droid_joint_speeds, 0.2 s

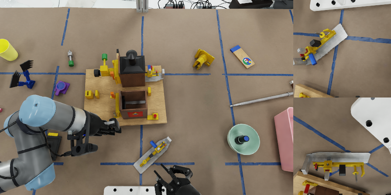R joints -13 -80 117 -51 43 222, 175 -69 129, 55 47 -69, -66 75 -2, 27. L joints -24 -110 -101 -135 -114 87, 313 93 88, -2 -52 -86, -16 85 -51, 29. Camera 187 -18 796, 35 -1 -94, 0 -100 1

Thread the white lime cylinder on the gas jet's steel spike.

[0.01, 0.00, -0.01, 0.01, 0.00, 0.00, 0.69, -0.19, 0.35, -0.19, 0.06, 0.02, 1.12, 0.61]
